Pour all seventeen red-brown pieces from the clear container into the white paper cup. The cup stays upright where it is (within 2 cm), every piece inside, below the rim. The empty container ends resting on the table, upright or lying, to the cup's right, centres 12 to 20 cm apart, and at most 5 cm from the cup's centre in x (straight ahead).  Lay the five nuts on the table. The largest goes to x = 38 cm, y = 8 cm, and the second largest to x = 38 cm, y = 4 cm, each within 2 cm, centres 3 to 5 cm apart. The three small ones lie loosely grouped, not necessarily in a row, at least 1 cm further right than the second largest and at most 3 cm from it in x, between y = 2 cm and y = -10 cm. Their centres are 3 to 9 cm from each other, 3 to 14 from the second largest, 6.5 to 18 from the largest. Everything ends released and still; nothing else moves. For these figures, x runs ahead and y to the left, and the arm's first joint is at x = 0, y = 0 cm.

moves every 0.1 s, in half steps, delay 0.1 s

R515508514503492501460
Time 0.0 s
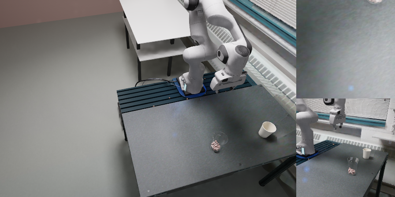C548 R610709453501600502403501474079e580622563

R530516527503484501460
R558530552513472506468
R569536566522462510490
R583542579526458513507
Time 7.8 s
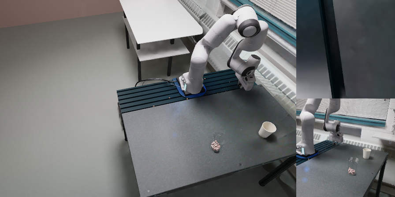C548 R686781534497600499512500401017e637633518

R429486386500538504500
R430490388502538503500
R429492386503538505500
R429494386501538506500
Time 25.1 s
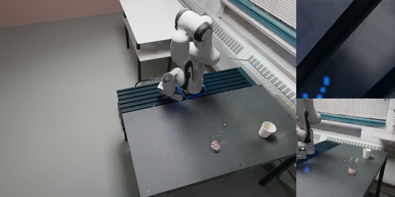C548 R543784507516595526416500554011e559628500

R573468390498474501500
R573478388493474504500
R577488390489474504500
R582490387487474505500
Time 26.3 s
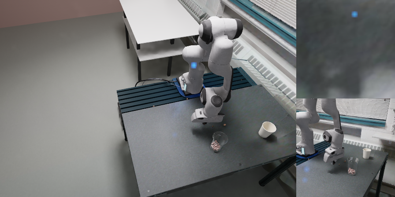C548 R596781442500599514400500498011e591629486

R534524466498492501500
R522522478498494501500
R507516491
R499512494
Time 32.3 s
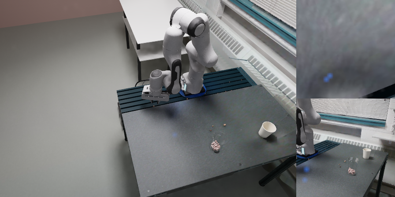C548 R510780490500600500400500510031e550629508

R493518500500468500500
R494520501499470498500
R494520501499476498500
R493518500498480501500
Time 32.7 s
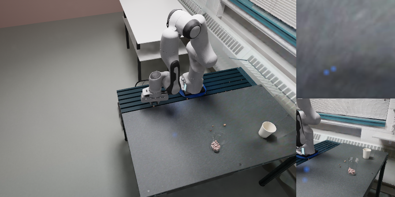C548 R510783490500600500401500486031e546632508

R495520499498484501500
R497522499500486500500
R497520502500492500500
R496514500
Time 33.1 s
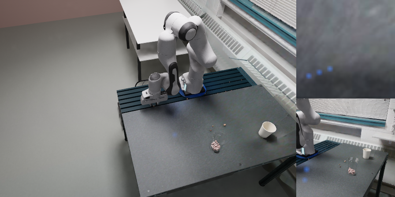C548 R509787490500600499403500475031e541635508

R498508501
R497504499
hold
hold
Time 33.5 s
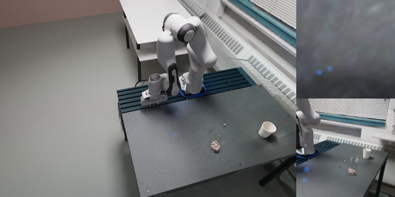C548 R509788490500600499403500475031e540636507

hold
R498500501502498499476
R498500501502498499476
R500500500500500500492
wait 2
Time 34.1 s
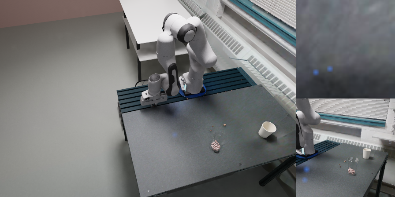C548 R509788490500600500403500474008e540636507

hold
hold
hold
hold
hold
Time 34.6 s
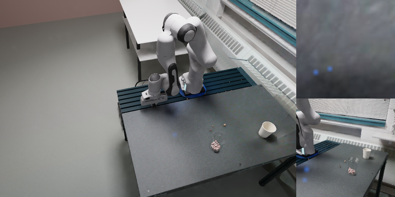C548 R509788490500600499403500474008e541636507

R509484495500500500495
R519468489502500499495
R552456470504500500495
R579456454505500501508
R604468439506502503500
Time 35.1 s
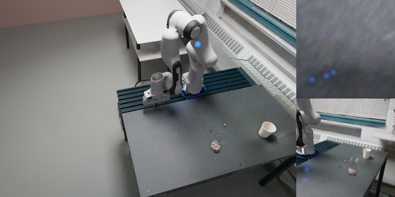C548 R513784488500600500404500474008e546632507

R606474440506502503500
R605480438506502503500
R607484437507502500500
R607490437507502500500
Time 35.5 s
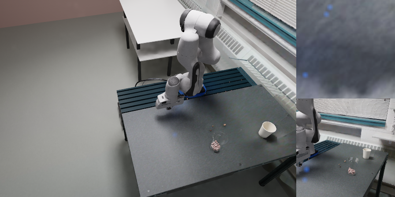C548 R538778473498600505404500474008e567626498

R606494436507502500500
R606498436506500503500
R606500436506502503500
R606506436506502503500
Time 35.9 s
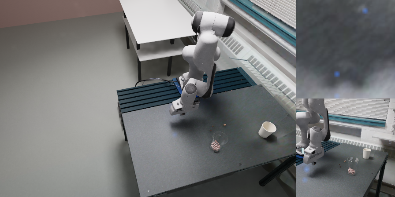C548 R561777460497600509404500473008e583625493

R603512435507502500500
R601520434507502500495
R598522438507502500500
R577526453505500501500
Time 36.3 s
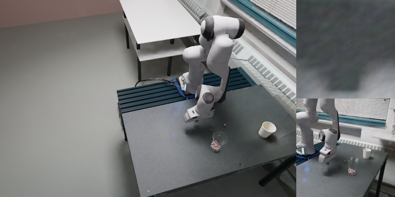C548 R583780446496599514404500474000e594628488

R500500500500500500500
R500500500500500500500
R504496500500500500508
R532504484
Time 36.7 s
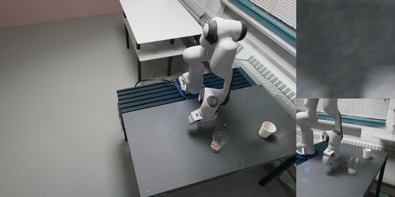C548 R586781445496599515403500474000e596630486

R506504499
R489498502
R497496499
R504496500
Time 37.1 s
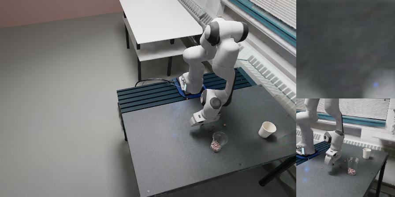C548 R590782443496599515404500473000e598631485

hold
hold
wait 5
R497480502500498500530
R495458503500498500530
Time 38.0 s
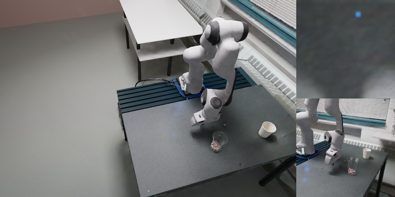C548 R590782443496599515404500473005e598630487

R473434521503492501519
R453428539505484501500
R427448557506478503500
R418468562506474503500
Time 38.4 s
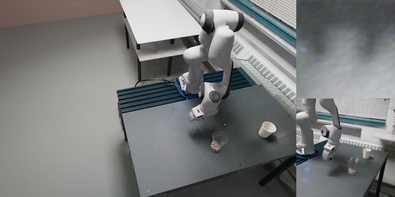C548 R583769448494598517406501465030e593622499

R433492548505480504500
R455496531504488502500
R484500509501494502500
R495500503
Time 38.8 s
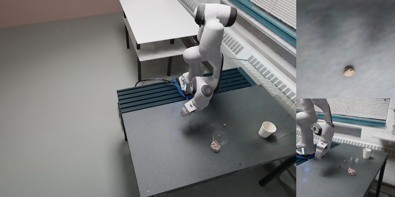C548 R572767456490597520411501454030e586619507

hold
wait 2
R499518498497500499500
R501534497494500497500
R501566495488498495500
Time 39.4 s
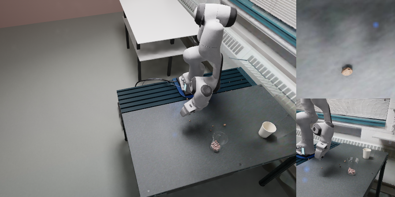C548 R571768456491598519411500454030e586620504

R503580489484500493500
R502574492488500495500
R500558493493500495500
R502536492
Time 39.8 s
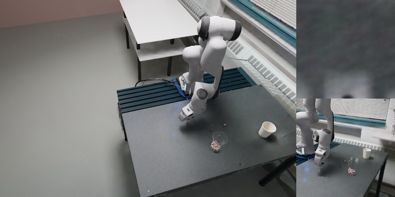C548 R572782455494599510411499454030e588629487

R500528496
R499518498
R501514497
R499508498
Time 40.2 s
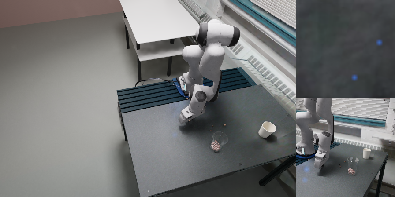C548 R572787455495599509411500454030e586633481

R499506498
hold
hold
R502502499500500500477
R502502499500500500477
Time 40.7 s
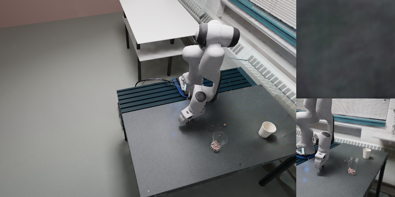C548 R572787455495599509411500454030e586633480

R500502500500500500491
hold
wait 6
R505482497500500500508
R508462493
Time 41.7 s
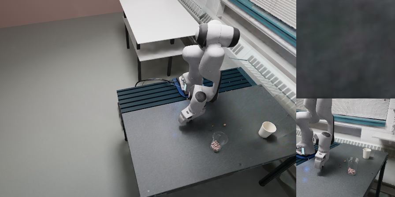C548 R572787455495599509411500454011e587633481

R534442475503506501500
R556438465505510501500
R584470446507514505500
R589500439507516505500
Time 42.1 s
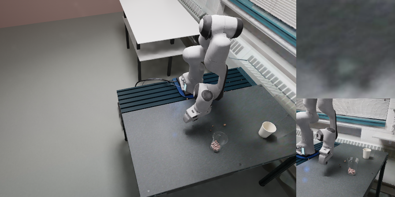C548 R581778449495599511409500458011e592627489

R567530449506512503500
R546542464505508501500
R518538483503506501500
R510528489
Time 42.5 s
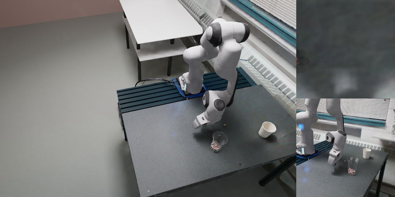C548 R593784440493599516406499465011e600632483

R502514496
R500508500
hold
hold
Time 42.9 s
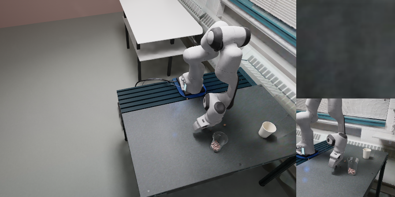C548 R594787439494599516406499466011e601635479

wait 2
R500500500500500500514
R500500500500500500513
R499480505503502501509
R494460510503504501500
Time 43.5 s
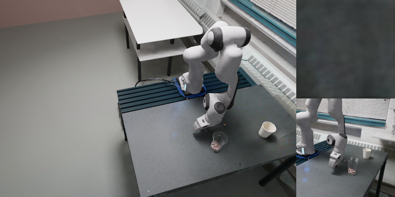C548 R594787439494599516406499466024e601635480

R482438548514518504500
R470434580520530507500
R459444608526538505500
R457454613528544504500
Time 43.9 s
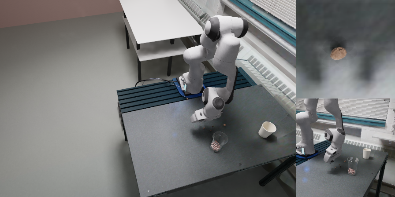C548 R591778448494597525402500478024e599628489

R453468622531546501500
R455472617530546499500
R456480619531546493500
R456482619530544492500
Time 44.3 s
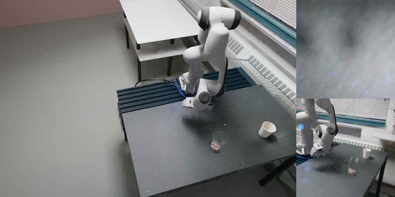C548 R580771475508587548402499517024e589621502

R460486607527542491500
R466488596523538491500
R477492567517526493500
R483496547510516494500
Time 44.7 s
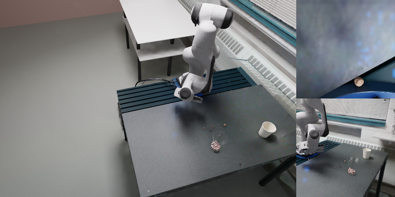C548 R573769495528577558410499544024e582620506

R495498519505506497500
R498498508
hold
hold
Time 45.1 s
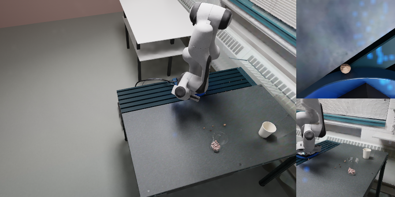C548 R571768500534574559414500550024e580620506

hold
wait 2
R507514508505494497500
R512532512511490496500
R514546513523480491500
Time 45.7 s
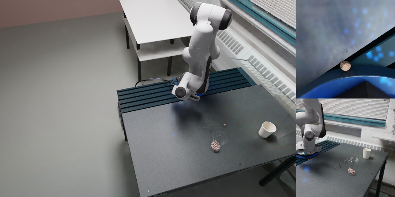C548 R572769502533572561412500548024e581622503

R512548509530474487500
R511540507531476486500
R508536509528480488500
R507534512520486491500
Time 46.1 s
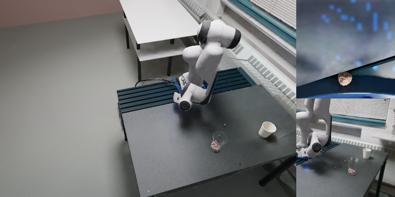C548 R574778505526555580405499532024e588634480

R506536515512490493500
R505528513505496497500
R506522510
R505514504
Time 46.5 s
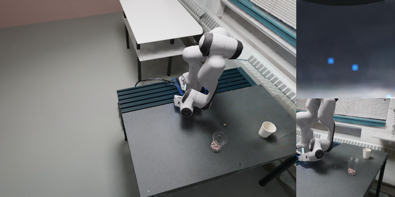C548 R575784508522547586403499525024e590643470

R505512504
R502510503
R504510502
R503508501
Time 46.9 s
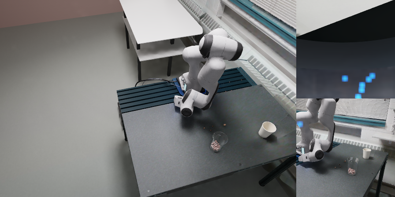C548 R576785508522547585403499525024e590644469

R503506501
hold
hold
hold
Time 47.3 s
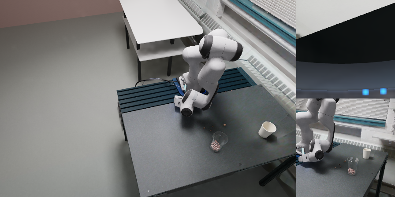C548 R576786509522547585403499525024e590645469

hold
hold
R500502500
R500504500
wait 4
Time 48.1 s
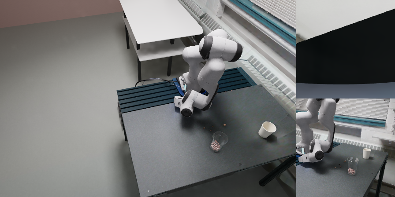C548 R576786508522547585403500526024e590645468

R500500500500500500484
R500500500500500500484
R499500503
R497496499
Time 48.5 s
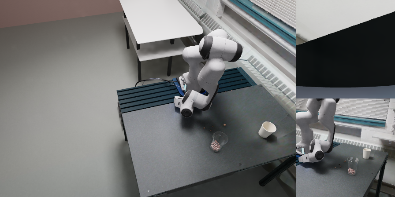C548 R576786508523547585403500526010e590645468

R497496499
R497496499
R497496499
R497496499
R497496499
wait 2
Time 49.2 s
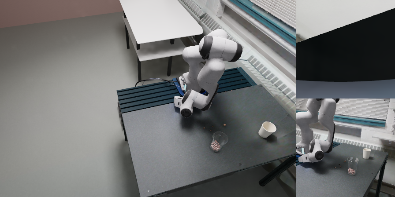C548 R575786508522547585403500526010e590645468

hold
hold
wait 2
R502496499500500500495
R502492499500500500495
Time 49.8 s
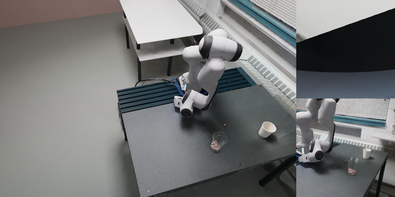C548 R576786508523547585403500526010e590645469

R500486500500500500495
R498482501500500500509
R510478485496502500500
R522476471490504503500
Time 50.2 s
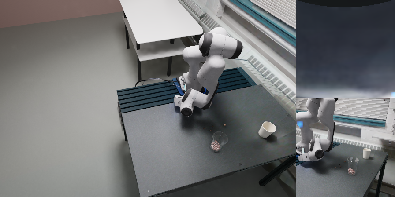C548 R576783507523547585403500526010e590641472

R546478440481508507500
R563482421475510508500
R577490402470510508500
R579494398469512511500
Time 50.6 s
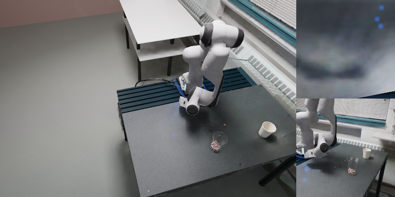C548 R586779494525561576405500531010e592633481

R580500395468514512500
R578502396468512512500
R578506396469512514500
R580508395471512514500
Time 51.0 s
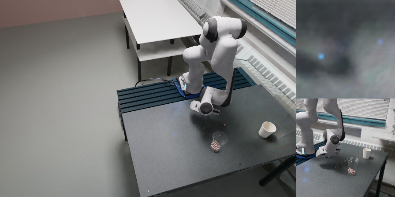C548 R602778471524579556408500539010e597628488

R578514399471512514500
R572522402471512514500
R557528423478510510500
R545526442484508509500
